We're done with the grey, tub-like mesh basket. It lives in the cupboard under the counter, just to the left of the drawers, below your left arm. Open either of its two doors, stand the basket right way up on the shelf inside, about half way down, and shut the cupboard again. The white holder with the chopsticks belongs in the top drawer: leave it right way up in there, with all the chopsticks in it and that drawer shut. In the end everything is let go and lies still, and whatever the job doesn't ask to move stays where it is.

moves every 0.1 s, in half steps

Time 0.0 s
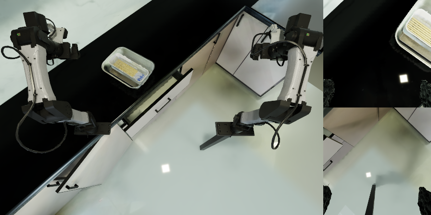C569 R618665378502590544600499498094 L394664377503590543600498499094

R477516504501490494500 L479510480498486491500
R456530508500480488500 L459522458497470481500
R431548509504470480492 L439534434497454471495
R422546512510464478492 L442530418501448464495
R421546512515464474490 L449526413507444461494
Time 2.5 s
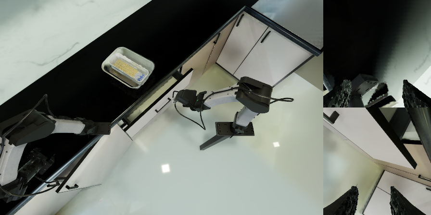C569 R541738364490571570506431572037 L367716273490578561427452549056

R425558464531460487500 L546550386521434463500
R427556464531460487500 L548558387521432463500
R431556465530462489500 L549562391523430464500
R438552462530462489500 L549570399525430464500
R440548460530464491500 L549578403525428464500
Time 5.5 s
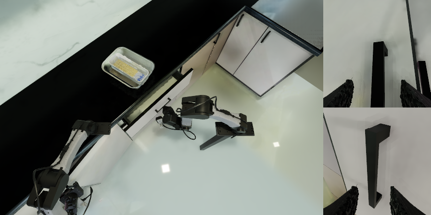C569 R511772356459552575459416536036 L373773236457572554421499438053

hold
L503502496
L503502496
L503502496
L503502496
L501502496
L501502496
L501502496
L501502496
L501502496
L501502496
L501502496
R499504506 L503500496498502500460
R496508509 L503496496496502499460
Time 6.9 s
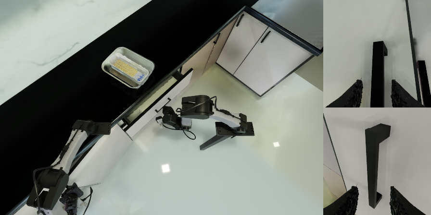C569 R511772356460552575459416536036 L373773236457572554421499438024

R493514515 L502496498498502498467
R489514516 L502498498498502498487
R487514516 L504498501498502498488
R485512515 L504498501498502498488
R485512515 L518498491498502498488
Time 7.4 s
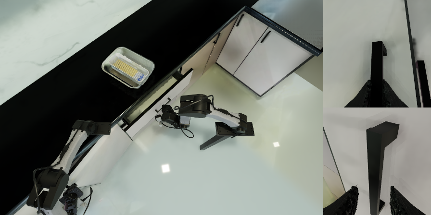C569 R510776360461553575459417537036 L373773236457573553421499438013

R485512514 L534498482498504498490
R488506508 L552496473498506498490
R491502502 L564496465498508498490
R494498499500498502484 L552496473
R494498497500498502484 L531496486
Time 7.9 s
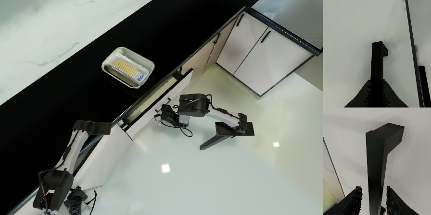C569 R509777362461553575458417537025 L381773231459574553421499439013

R494498497500498502472 L513498496502504502524
R496498499500498502479 L500498502504504503524
R496500497500498502488 L499498504504504503519
R496500497500498502488 L499504514508502501500
R504500489500498502488 L511498498508512501500
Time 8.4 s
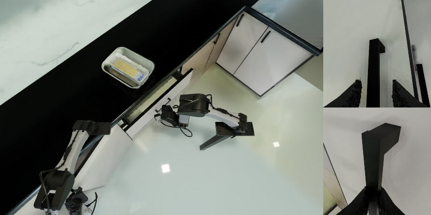C569 R509777362461552576459416537013 L382771229459574553419497441035

R514500480 L521490475506522503500
R529500467 L529484465500532492500
R542500459 L539482485498538477500
R555498443 L505490487493532464486
R565498433 L462500466481524458486
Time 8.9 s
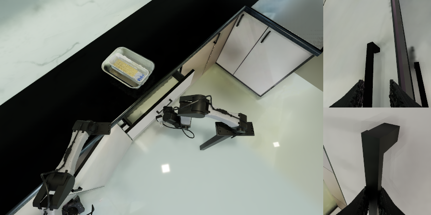C569 R512777359459551575461415536013 L383765219473581552410499456026

R575498425 L419496464473522450480
R578498423 L400494477470518443488
R578498423 L425500522480516433485
R578498423 L455496543481516427490
R576498423 L515494552487512426500
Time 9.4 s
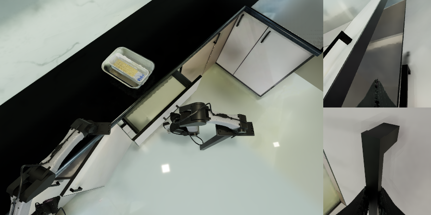C569 R524777347459550576462415535013 L362764223511589544406524475000

R576498423 L561490554493510428500
R573498424 L599478527494508436500
R571498428497500495490 L619466494490508447500
R566496431497500495490 L628466469486504457500
R563496436495500495490 L642470459487500461500
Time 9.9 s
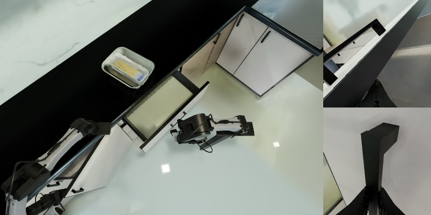C569 R536777335459549577462414534013 L373763230539581543415550483000

R556496441495500495490 L659480453491502460500
R551496444495500495490 L668486452495510460500
R546496450495498495490 L665486456496510465500
R545494454495498495490 L658488460498510469500
R535494466495498495490 L651490463497508473500
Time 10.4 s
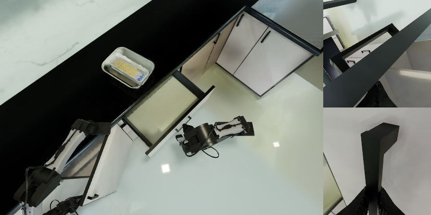C569 R543777328459549577463414534013 L399761222550576542423561481000

R521494475495498495490 L650490461497510475500
R512494482495498495490 L641496465496510477500
R509494485494498497490 L633500466494508478500
R509494485495498495490 L617506475495508481500
R509496485495498495490 L603512483497508481500
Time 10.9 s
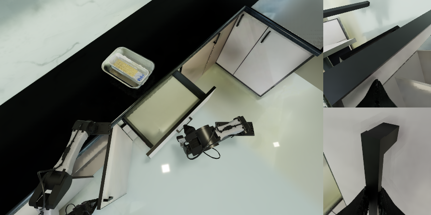C569 R544777327459549577463414534013 L420760219555571544427566482000

R507496485495498495490 L574512485497508483500
R511496486495498495490 L549514489496508487500
R511496486495498495490 L530516489496506489500
R511496486495498495490 L524518490494506489500
R511496486495498495490 L522520492494504489500
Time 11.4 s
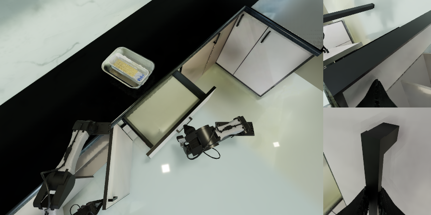C569 R544777327459549577463414534013 L425759218557570543429568484000

R511496486495498495490 L522520492494504491500
R511496486495498495490 L520518493496502491500
R511496486495498495490 L515516497497502493500
R511496486495498495490 L512514500
R511496486495498495490 L507510503
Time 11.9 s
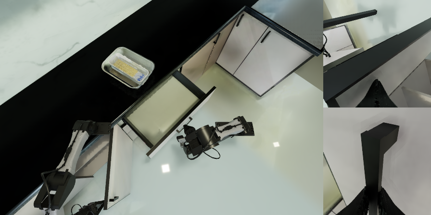C569 R544777327459549577463414534013 L427761217561569540431570484000

R510496488495498495490 L505506505
R510496488495498495490 L503504505
R511496486495498495490 L499502504
R509496485495498495490 L497500504
R511496486495498495490 L497498504
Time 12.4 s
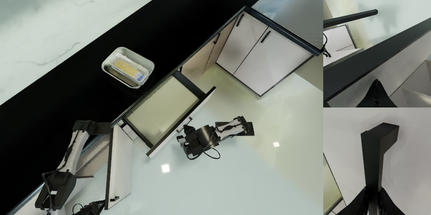C569 R544777327459549577463414534013 L428762217561568540431571484000

R510496488495498495490 L498498502
R510496488495498495490 L498498502
R510496488495498495490 L498498502
R509496485495498495490 L498498502
R509496485495498495490 L498498502
R510496488495498495490
R510496488495498495490
R510496488495498495490
R509496485495498495490
R509496485495498495490
R511496486495498495490 L472476521506508501500
R510496488495498495490 L446456541512516502500
R510496488495498495490 L420426560515526505500
R510496488495498495490 L393394549507534507500
R509496485495498495490 L383376551502540513500
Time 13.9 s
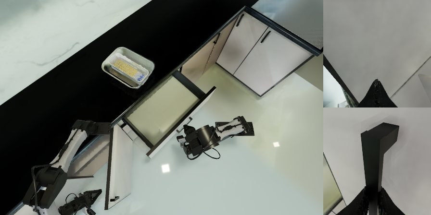C569 R544777327459549577463414534013 L418754231567561542431572504000

R509496485495498495490 L385380562503540515500
R510496488495498495490 L393392582509540516514
R510496488495498495490 L397404595511540516506
R510496488495498495490 L402408610515542517500
R509496485495498495490 L407406619515542519500
